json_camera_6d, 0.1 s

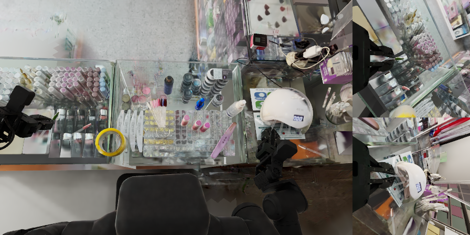R 402 56 900, 38 -59 71, 87 49 -6, 8. L -493 15 829, 7 -5 100, 87 50 -4, 7. Camera 860, 9 -25 -96
{"right": {"position": [0.402, 0.056, 0.900], "rotation": [0.311, -0.641, -0.701, 0.873, 0.485, -0.056], "gripper": 0.008}, "left": {"position": [-0.493, 0.015, 0.829], "rotation": [0.492, -0.867, -0.077, 0.867, 0.496, -0.041], "gripper": 0.007}}

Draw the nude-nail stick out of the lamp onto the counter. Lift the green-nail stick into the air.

{"right": {"position": [0.383, 0.088, 0.880], "rotation": [0.303, -0.643, -0.703, 0.880, 0.472, -0.052], "gripper": 0.000}, "left": {"position": [-0.470, 0.002, 0.812], "rotation": [0.451, -0.887, -0.099, 0.886, 0.458, -0.065], "gripper": 0.000}}
